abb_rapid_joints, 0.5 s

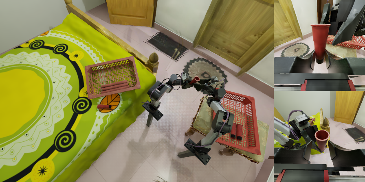R joints 28 112 71 61 -61 27, 357 119 270, -1 99 16, 98 4 -17, 61. L joints 3 78 25 63 48 -7, 355 140 217, 70 -70 11, -71 -71 1, 34. Camera -429 23 1220, 34 35 -87, 72 -70 0
T_ROB_R: MoveAbsJ [28.2,112.3,70.8,60.9,-60.9,27.2], vmax, fine, tool0;
T_ROB_R: g_MoveTo 61.5;
T_ROB_L: MoveAbsJ [3.2,78.3,24.7,62.5,47.7,-7.0], vmax, fine, tool0;
T_ROB_L: g_MoveTo 34.2;

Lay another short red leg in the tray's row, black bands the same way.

T_ROB_R: MoveAbsJ [30.9,113.8,73.8,57.2,-56.1,24.6], vmax, fine, tool0;
T_ROB_R: g_MoveTo 62.0;
T_ROB_L: g_MoveTo 0.0;
